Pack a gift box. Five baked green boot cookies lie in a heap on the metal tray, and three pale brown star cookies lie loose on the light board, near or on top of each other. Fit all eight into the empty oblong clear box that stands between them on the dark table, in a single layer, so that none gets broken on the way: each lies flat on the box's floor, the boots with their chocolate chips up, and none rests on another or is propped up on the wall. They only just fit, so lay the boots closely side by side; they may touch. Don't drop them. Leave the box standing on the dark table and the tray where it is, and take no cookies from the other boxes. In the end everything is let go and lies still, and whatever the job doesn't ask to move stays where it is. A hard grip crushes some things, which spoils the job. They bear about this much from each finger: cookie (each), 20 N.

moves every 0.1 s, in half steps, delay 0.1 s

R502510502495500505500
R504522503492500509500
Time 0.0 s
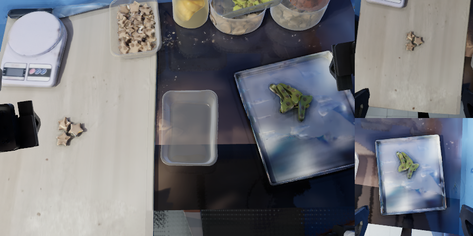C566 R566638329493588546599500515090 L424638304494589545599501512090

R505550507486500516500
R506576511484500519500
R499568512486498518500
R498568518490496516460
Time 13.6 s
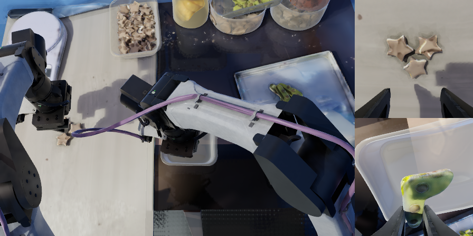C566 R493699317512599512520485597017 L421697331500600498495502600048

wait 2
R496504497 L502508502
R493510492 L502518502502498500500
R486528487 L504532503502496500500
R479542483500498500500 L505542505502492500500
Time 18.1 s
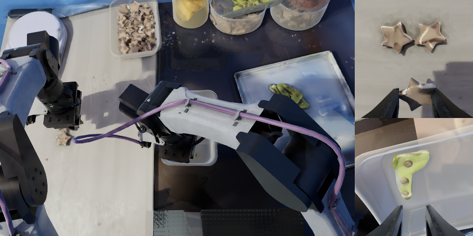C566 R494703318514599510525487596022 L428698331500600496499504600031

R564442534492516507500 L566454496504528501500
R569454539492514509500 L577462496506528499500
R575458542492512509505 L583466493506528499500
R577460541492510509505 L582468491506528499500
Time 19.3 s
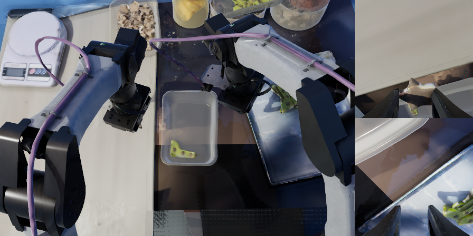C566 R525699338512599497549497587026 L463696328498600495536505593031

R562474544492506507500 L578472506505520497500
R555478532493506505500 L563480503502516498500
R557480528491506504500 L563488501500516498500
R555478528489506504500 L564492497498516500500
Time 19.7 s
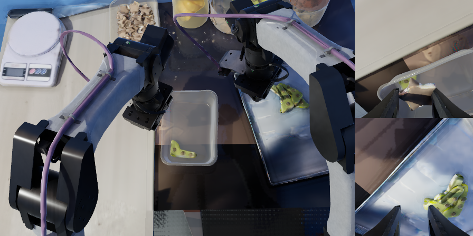C566 R534698346510599494554499584026 L475693329499600498546502589031

R561476539489508504500 L576488500500518498500
R551478529491506504500 L561486501500516498500
R551478519493506503500 L556488497500518498500
R543478511493506503500 L547490500500518498500
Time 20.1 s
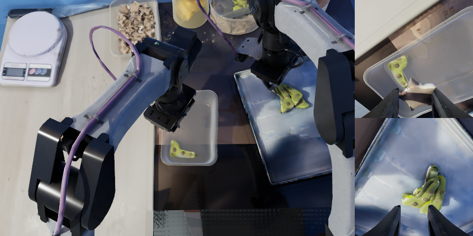C566 R543699353509599491560502580026 L486694328498600498555502584031

R537478516495506503500 L545492501500518498500
R531478517497506504500 L539490500500518498500
R529488508497506504500 L531496500500518498500
R520492502498504502500 L520502502500516498500
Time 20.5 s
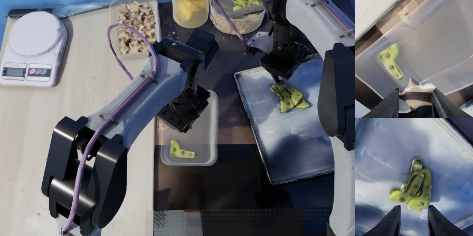C566 R549699356509599489564503577026 L492694328498600498560502580031

R514496501 L514506503500514500500
R512498502498502502500 L515508505500514498500
R509496504 L515504507502512498500
R509496504 L510504510503510496500
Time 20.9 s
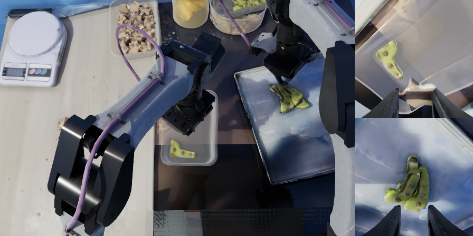C566 R550701356509599487565504576026 L494697327497600497565504576031

R507496506 L508504512503506496500
R505498505 L506508509503506496500
R505496503 L504506509503504496500
R506496499 L503504507503504496500
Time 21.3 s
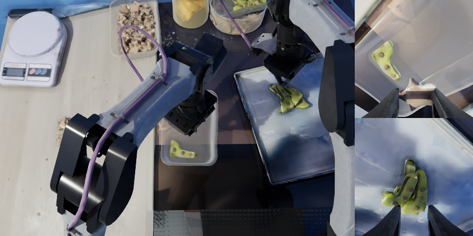C566 R551702357509599488565503576026 L495698328498600497565503576031

R506492499 L501502504
R507490497
R507490497
R507490497 L502498502
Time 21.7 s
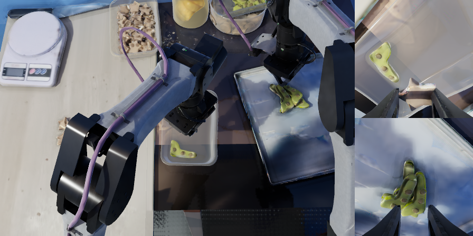C566 R551703357509599488565503576026 L495699328498600498565503576031

R507490497
R503490496
R501490496
R497490495
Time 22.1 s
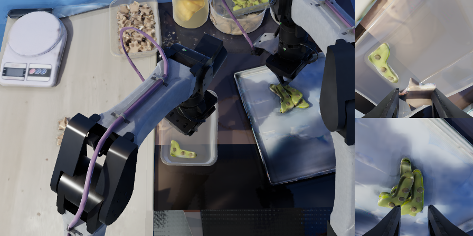C566 R552703357509599488566503575026 L495699328498600498567502574031

R497490495
R498492498
R498492500
R498492502
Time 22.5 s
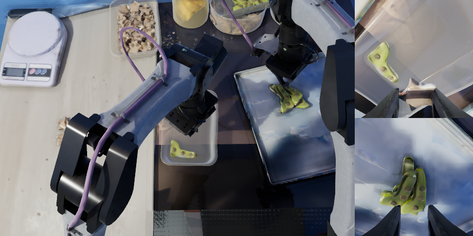C566 R552703356509599487565505576026 L495699328499600498567502574031

R500492502
R500492502
R499492504
R499492504
R499492504
R499494504
R499496504
hold
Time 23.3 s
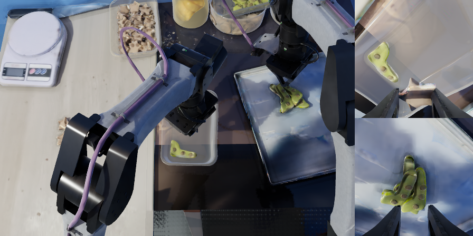C566 R551702356508599487565504576026 L496699328499600498567502574031

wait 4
R498502502502508500500 L502508502500502500500
R495504503502512498500 L504518503500504500500
R489510502505528497500 L509532504500510500500
R485516501505540495500 L513546507500514502500
R484524501505548495500 L514558509500514502500
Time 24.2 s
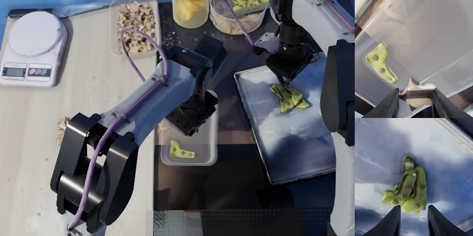C566 R551702356508599487570503572026 L496700328499600499568501573031

R480530498505548495500 L513570505498514502500
R482532496503538495500 L510562502497512504500
R487540493501530496500 L508552502498510502500
R491542496501524496500 L507544504500508502500
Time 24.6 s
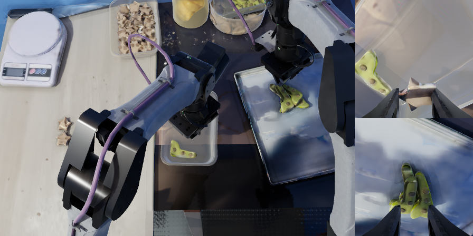C566 R550703357508599489582500557026 L497706329499600499571501570031

R493542494498518498500 L506538501498506502500
R495542495498512498500 L503540496497504504500
R495544495498508498500 L503540496495504503500
R497546493496506497500 L501538496495504503500
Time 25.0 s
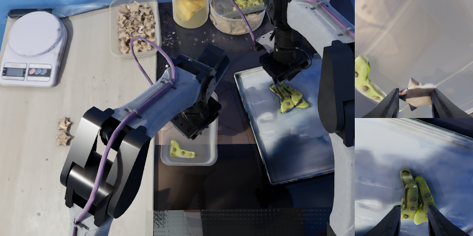C566 R549706357508599490586498551026 L498709330500600500572500569031

R497544493 L501536496
R497546493 L501536496
R498548489494502499500 L499536494495504503500
R499546487494502499500 L500538492495502505500
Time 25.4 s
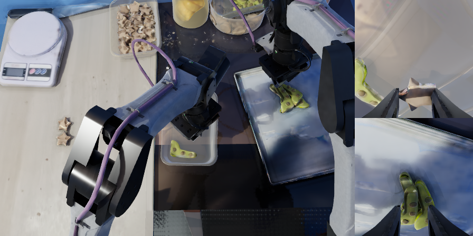C566 R549707357508599491587498550026 L498710330500600500572500569031

R498542489494502499500 L500534492495502505500
R498540489494502499500 L499530494495502503500
R498536491494502499500 L499526494495502503500
R498536489492502498500 L499526494495502503500
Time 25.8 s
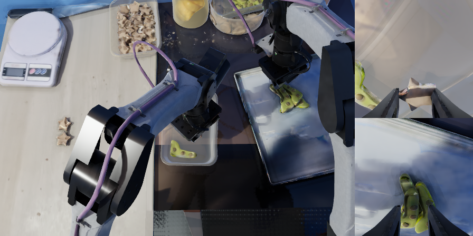C566 R549708357507599491587498550026 L498712330500600500572501569031

R498536489493502496500 L499524494495502503500
R498534489493502496500 L499524494495502503500
R500528490495502497500 L499522494
R501514496 L499514496
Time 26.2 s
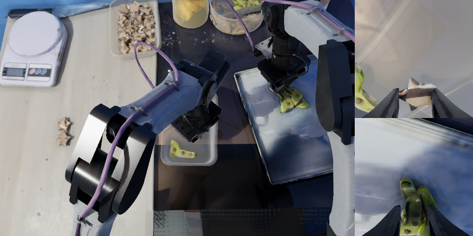C566 R549711356508599488587499550026 L498714329499600498572502569031

L500504498
hold
hold
hold
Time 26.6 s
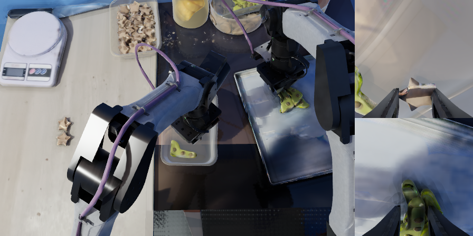C566 R549713355508599487587499549026 L498715329499600498573503568031

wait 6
R500498502502500500486 L500502500500500502506
R500498500500500500486 L500502500500500502506
R500498500500500500492
L498496502
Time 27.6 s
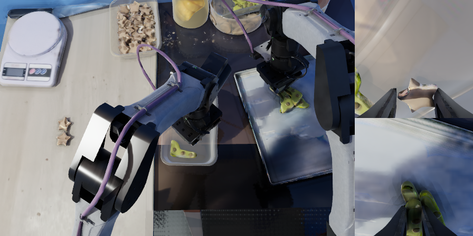C566 R549713356508599488587499549014 L498715329498600497573503568036

L498496502
L500496502
R500474502 L501472506
R500450508 L504448511502500498500
R498420502500498502500 L500416510
R498400489498494502500 L495392505502502498500
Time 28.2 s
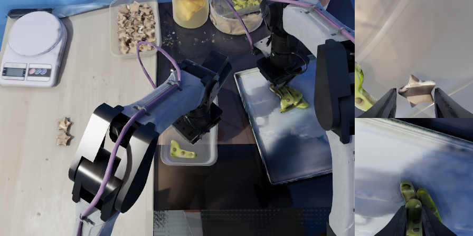C566 R548709358508599490587498549014 L498713329498600497573504568036

R485404464495486503500 L470380498502508498500
R471400455499476506500 L448368495505514497500
R451418451503470507500 L426386494505518495500
R439442448502470509500 L408416499505518497500
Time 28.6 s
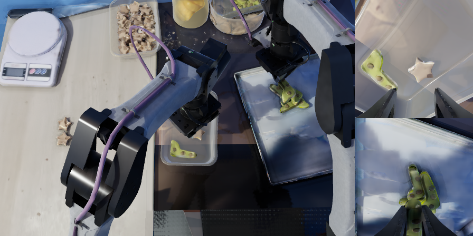C566 R546698357508599490584499553014 L495702329497600496576504564036

R446470448498474508500 L409450495502518498500
R446486448498476508500 L412470492502518498511
R444488454500478508500 L413474494504520499511
R437482458506476509500 L412468500509520496506
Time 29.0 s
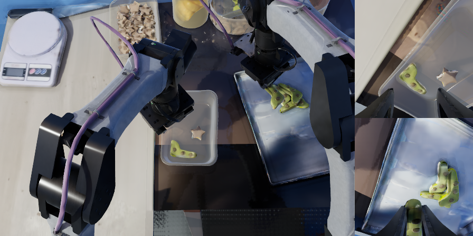C566 R537696349508599490577500564014 L481697327497600494580506559044

R450476475508482510500 L438462511511516494500
R450476475508482512500 L440464514513516495500
R449478473508482512500 L434468513513516495500
R440482463508480512500 L419470505511518496500
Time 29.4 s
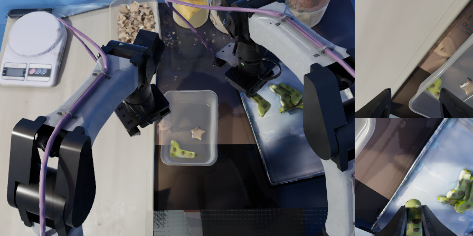C566 R528695344507599492570501572014 L468697326497600493584506553047

R451480469506484509500 L437468509511514496500
R449480471506484511500 L436468513513514497500
R449480473508484512500 L432470510513516497500
R440480465508482512500 L417470505513518497500
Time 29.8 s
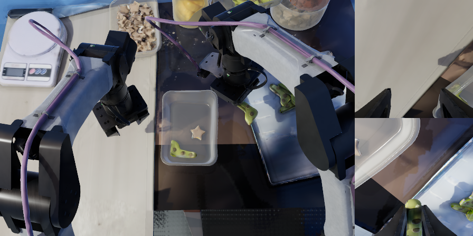C566 R520695340506600493563501577014 L458696326498600493587505550047

R451480471506484509500 L435468509513514497500
R447480470506484511500 L432468510513514499500
R449482471506486511500 L430470510513518499500
R442480465508482512500 L419472507513520499500
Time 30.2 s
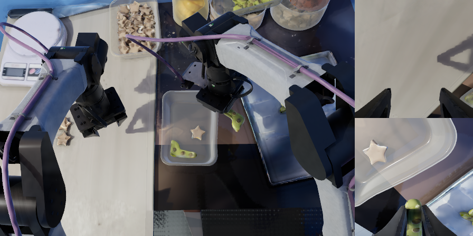C566 R512695335505600495556501583014 L447696326499600493589504545047

R455480470506486509500 L433472506513514499500
R451480469506486509500 L433470506513514499500
R449480471506486509500 L431470508513518499500
R443480468506484511500 L423470508513518499500
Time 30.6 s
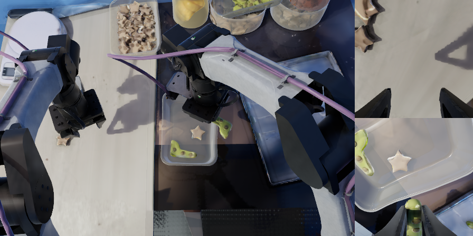C566 R503695330504600497547500588014 L435696325500600493592503539047

R454480476506488509500 L439470510512514501500
R457480481506486509500 L444470513514516501500
R464482486504486509500 L452472514514518501500
R462482488504484509500 L452472516512518501500
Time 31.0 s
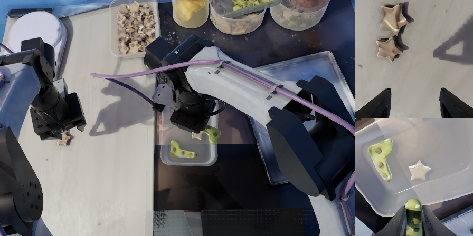C566 R497695325503600498541500591014 L427696324500600493594502534047

R466484489504486509500 L457472520514512501500
R473496492502486509500 L467482520512510501500
R482506496501488506500 L478494516510510500500
R486512497501488506500 L482500517510508500500
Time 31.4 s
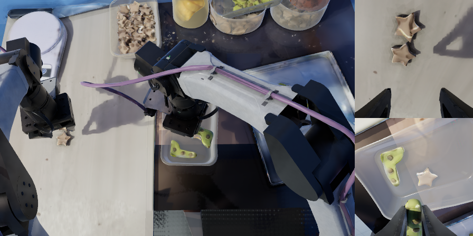C566 R493694324501600500536499593014 L422695324500600495596501528047

R487516495499488504500 L481506514508506500500
R489516492499490504500 L485506511508504500500
R494522491498492502500 L490508510506502499500
R498526491498494502500 L492510509
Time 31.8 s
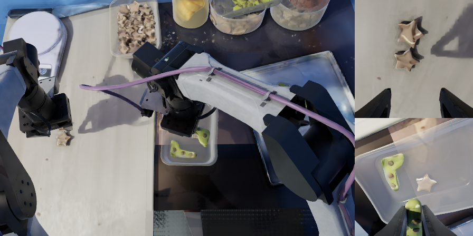C566 R491695324500600502533498594014 L420697325500600497597501525047

R500528492496496501500 L492512509
R500526492496496501500 L492510507
R500518492496496501500 L492504507
R500514492 L492500509506498499500
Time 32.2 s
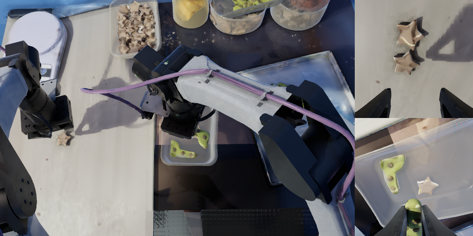C566 R491697324500600502533498595014 L420699325500600496597501525047

R500510492 L492498507
R500510492 L492498507
R500510492496496501500 L493498505
R502510492 L495496505
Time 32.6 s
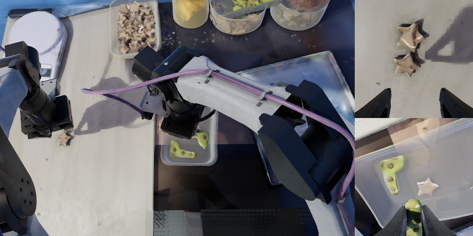C566 R491698324500600502532499595014 L419699325500600497597501525047

R501506494 L499496504
R500504498 L501496504
L502494502
L502494500
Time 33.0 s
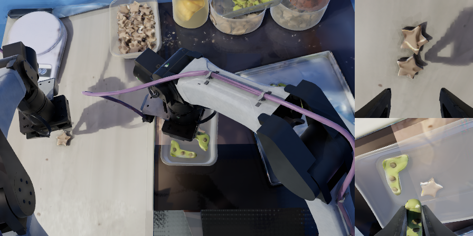C566 R491699323499600500531500595014 L419699326499600498597501526047

L502496500
L502496500
L502494500
L502494502
L500494502
L500494502
L500494502
L500494502
L500494502
L500496502
L500496502
L500496502
L500496502
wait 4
R498516500502494500500 L498510500
R496532497502488500500 L496520499
R496554497500482500500 L494532499
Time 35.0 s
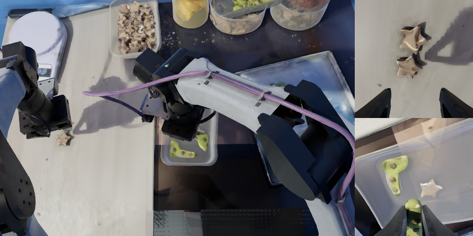C566 R491699323499600500530500595014 L419699326500600499597501525047

R497566495500480498500 L493542496
R495562497500480500500 L491546494
R492542498502484500500 L491540494
R490530500504488503500 L493544494
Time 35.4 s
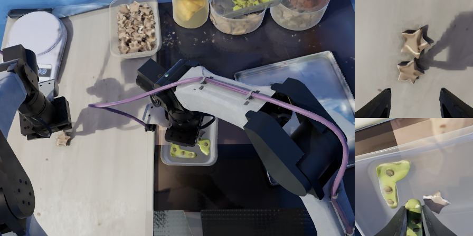C566 R491708323500600499523501597014 L418701326499600501597501525047

R492526498504492503500 L495550493
R497530495502494500500 L498554491494502499500
R499528494 L498552489492502498500
R499524496 L498554489492500498500
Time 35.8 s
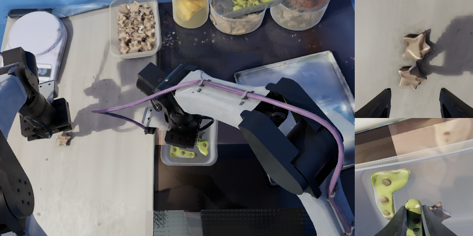C566 R490712323499600500521500598014 L417703327499600502597501525047

R499520496 L498554489492500498500
R499518494 L499552487492500498500
R502518492 L499550487492500498500
R504520491498496498500 L499548487492500498500
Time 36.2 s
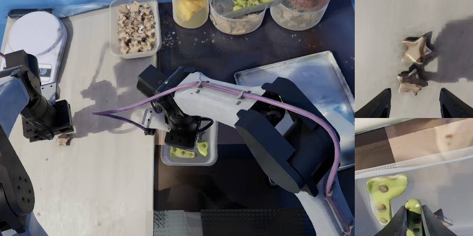C566 R490714323499600500520500598014 L417705327499600503597501525047

R504518491 L501546488492500498500
R504516491 L501542488490500498500
R506512491 L499540485490498498500
R506510491 L499538485490498498500
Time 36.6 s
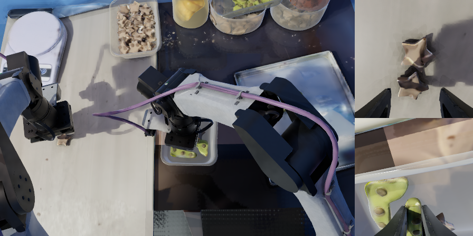C566 R490715323499600500520500598014 L417707327498600503597501524047

R506510491 L501536488492500498500
R504508491 L501536488492500498500
R504506491 L499532487492500498500
R504506493 L498520489
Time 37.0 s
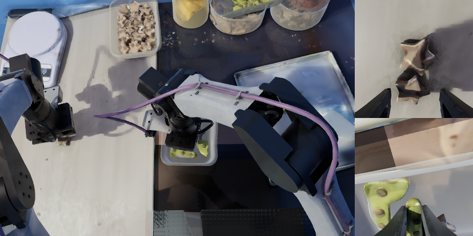C566 R490715323499600500519500598014 L417710326499600501597501525047

R504504493 L499506496
R504504493
R504504493
R504502493
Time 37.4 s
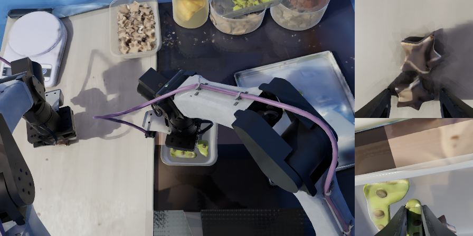C566 R490716323499600501519500598014 L417712325500600499597501525047

R504502493
R504502493
R503502495
R503500495
R503500496
R503500496
R503500496
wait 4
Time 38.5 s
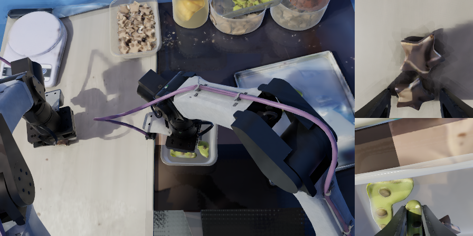C566 R490716322500600500518500598014 L417712325500600499597501525047

hold
hold
R500500502500502500506 L500498500500498500482
R500500502500502500506 L500498500500498500482
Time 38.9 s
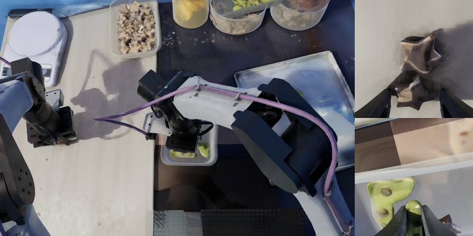C566 R490716322500600499518501598015 L417712325500600499597501525043

L500498500500498500490
R501500506
R501500506
R501500506
R496476509 L499474504
R493452513504500501500 L498450510
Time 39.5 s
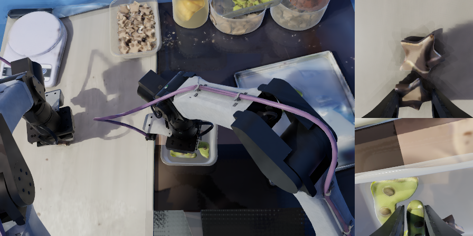C566 R490716321500600498518502598019 L417712325500600498597501525031

R497418514504502501500 L500418510
R496390520505504505500 L503390513504502501500
R517374528505512505500 L529390510504504501500
R535364536503520505500 L552404507502506500500
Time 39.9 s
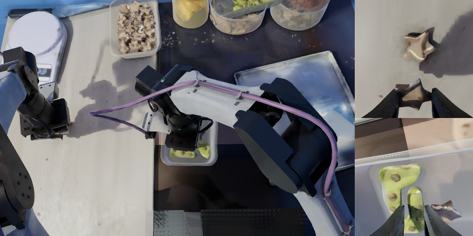C566 R492709321504600495519505598019 L417699327499600500597501524031

R557388549503522505500 L578442510498508500500
R567420553503522505500 L588472517496506499500
R568448545501518504500 L583488522498504500500
R564458544501514504512 L580492527
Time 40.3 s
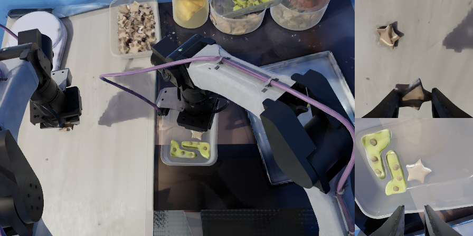C566 R503700328505600492533506594019 L431692329499600499598501517031

R564460546503512505512 L579498531500500500500
R565460551503510505507 L583502534
R541462539507506508500 L558508527498498500500
R540462541507504508500 L558512525496498499500
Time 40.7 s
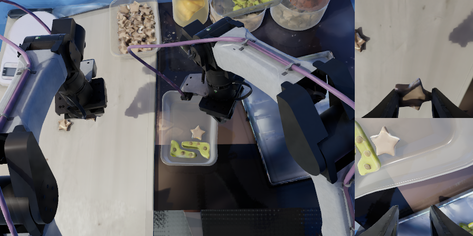C566 R514699333506599488541509591030 L443690332499600501599501515031

R543464548507506506500 L564512524496500501500
R556464555505508505500 L577510531
R543466550507506506500 L564512524
R549476547504506503500 L563512521498500502500
